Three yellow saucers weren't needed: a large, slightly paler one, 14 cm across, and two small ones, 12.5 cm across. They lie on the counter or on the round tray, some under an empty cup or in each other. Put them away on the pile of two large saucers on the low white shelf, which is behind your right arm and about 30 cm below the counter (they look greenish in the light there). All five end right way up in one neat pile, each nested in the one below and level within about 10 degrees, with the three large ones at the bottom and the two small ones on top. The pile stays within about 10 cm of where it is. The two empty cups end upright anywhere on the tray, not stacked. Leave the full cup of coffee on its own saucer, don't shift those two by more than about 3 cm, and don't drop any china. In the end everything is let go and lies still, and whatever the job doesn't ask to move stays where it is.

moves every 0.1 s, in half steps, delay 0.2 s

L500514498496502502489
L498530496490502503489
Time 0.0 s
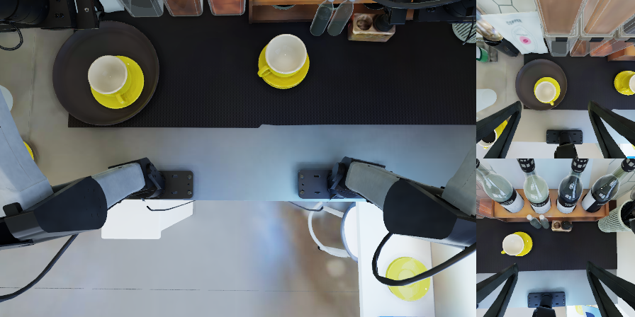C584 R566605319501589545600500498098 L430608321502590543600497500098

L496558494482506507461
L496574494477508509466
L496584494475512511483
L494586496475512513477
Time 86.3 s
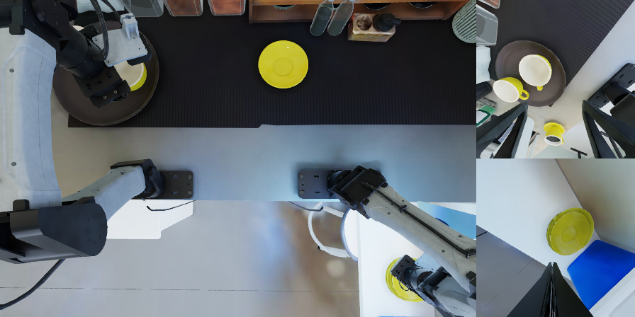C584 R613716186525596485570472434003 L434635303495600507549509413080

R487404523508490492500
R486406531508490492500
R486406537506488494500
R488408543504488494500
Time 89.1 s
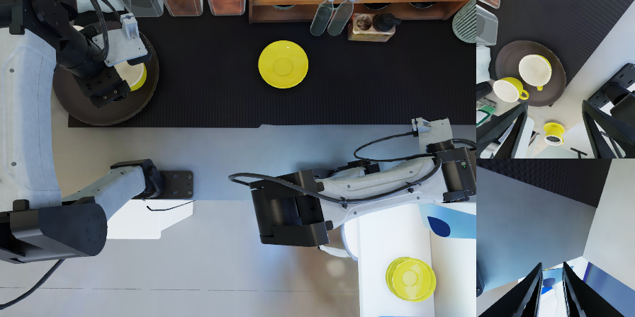C584 R601660260551585511584448513030 L434635303495600507549509413080

R455500560502472496500
R453498557504472496500
R453498555506472494500
R449498553508472494500
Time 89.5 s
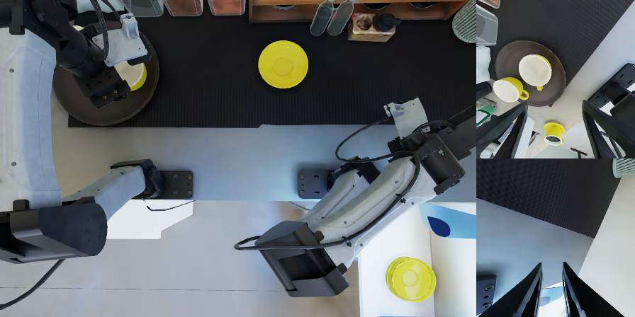C584 R593661272548585522580448529030 L434635303495600507549509413080

R449496553508474494500
R447494551510474495500
R447494551510474493500
R445494547514474493500
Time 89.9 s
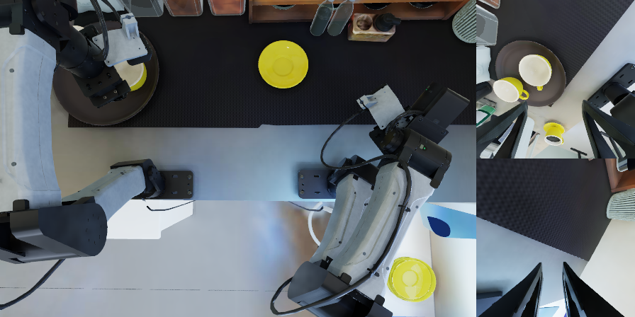C584 R582661283540584537569446548030 L434635303495600507549509413080

R445490551516474493500
R443488549518476493500
R443484551520476493500
R439484547522476493500
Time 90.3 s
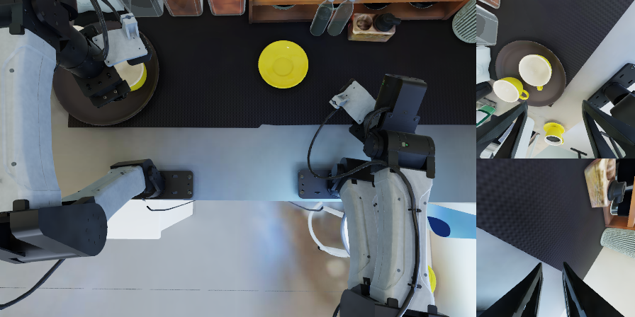C584 R570662290531582548555444561030 L434635303495600507549509413080

R437484545524476493500
R434482542526478493500
R434482540526478495500
R430480538528480496500
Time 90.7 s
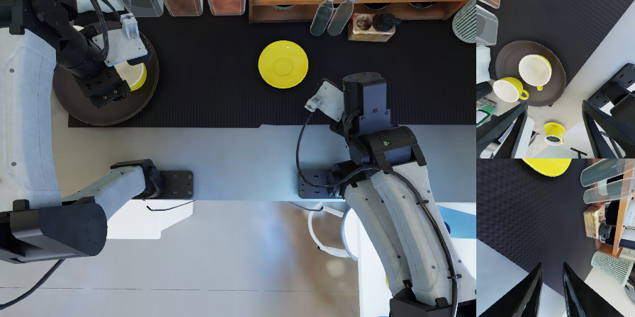C584 R557663296521579558539439569030 L434635303495600507549509413080

R430478536530480496500
R424478534530482496500
R426476532532484498500
R426478530534484498500
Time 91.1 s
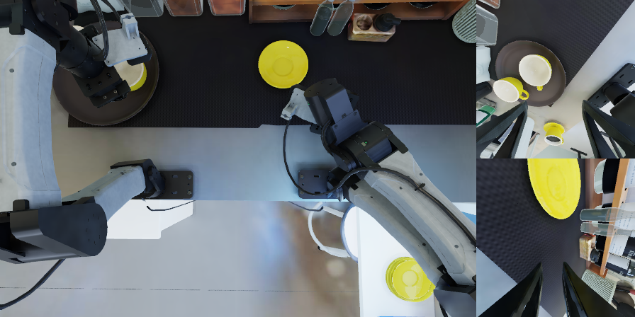C584 R546663298513575565525434571030 L434635303495600507549509413080

R434480526534488500500
R449478525530494502500
R459480524528496502500
R465484522528498504500
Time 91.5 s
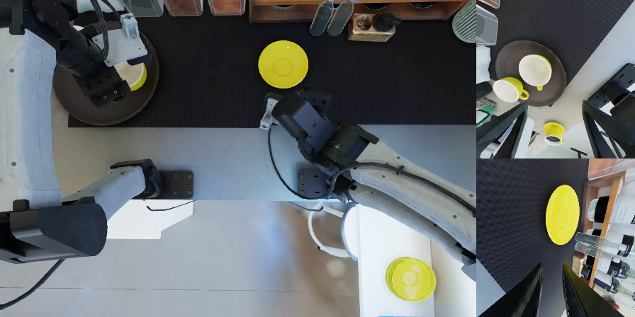C584 R532665300505568573508427567030 L434635303495600507549509413080

R469484518526498503500
R473484517524500503500
R479482519522502505500
R485480517520502505500
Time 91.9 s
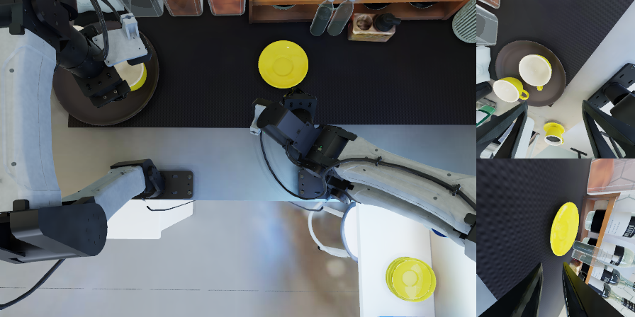C584 R527667300503564577502423564030 L434635303495600507549509413080

R487484515518502505500
R487486513516500503500
R485490511516500501500
R489490511516500501500
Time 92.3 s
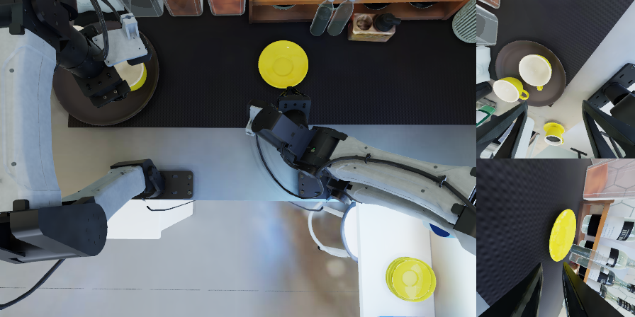C584 R524668301502560580500420560030 L434635303495600507549509413080

R491484512514500503500
R495480512514502503500
R497478510512502503500
R499480510512504503500
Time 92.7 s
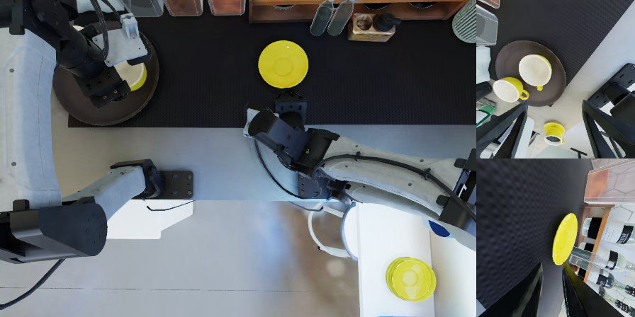C584 R523670301501558581498419558030 L434635303495600507549509413080

R500480508510504503500
R500482508510502503500
R500484506508502502500
R500486506506502502500
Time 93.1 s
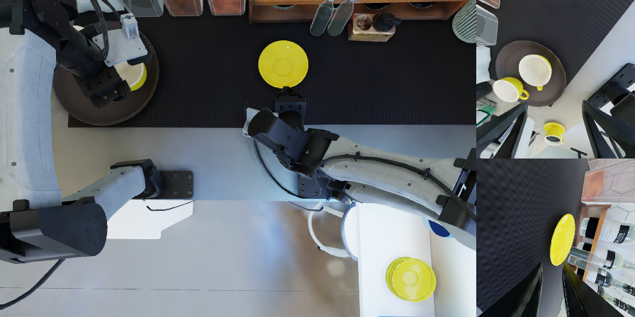C584 R522669302501557582499418557030 L434635303495600507549509413080

R500492504
R500496502
hold
hold
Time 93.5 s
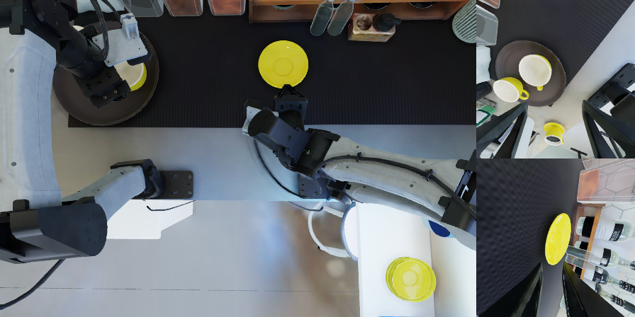C584 R522667303502554584500416554030 L434635303495600507549509413080

hold
R500504502
R500510506
R499522512
R501536514
R499540516
R493534516
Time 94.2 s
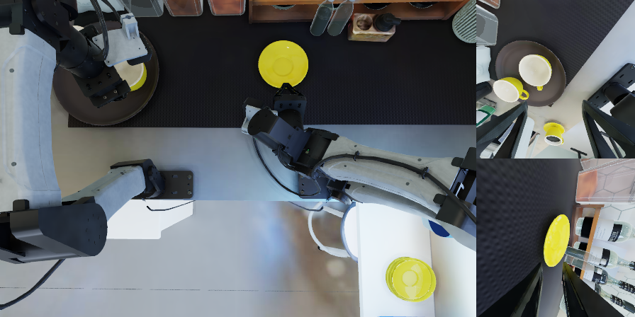C584 R522668304502553585500415553030 L434635303495600507549509413080

R487520515500496506500
R487512511500496508500
R491506516500496506500
R493508520
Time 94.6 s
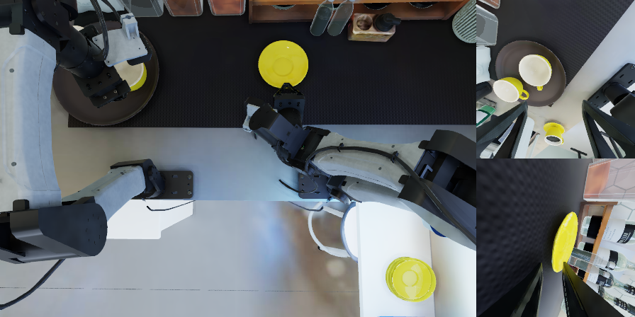C584 R523673306503553585499415553030 L434635303495600507549509413080

R497510524
R495510526496496502500
R490506528496494504500
R486504527498494504500
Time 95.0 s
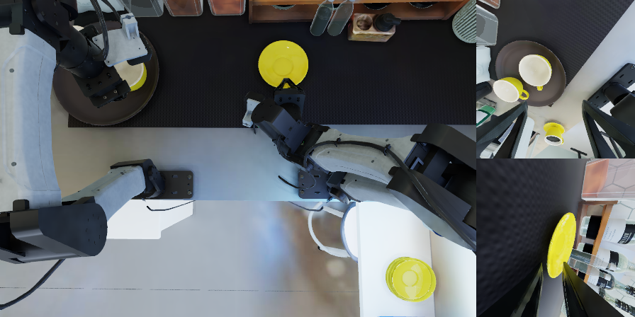C584 R523673309503553585500415553030 L434635303495600507549509413080

R483500521498494504500
R481498515498494504500
R484496507498494504470
R488496501498496504470
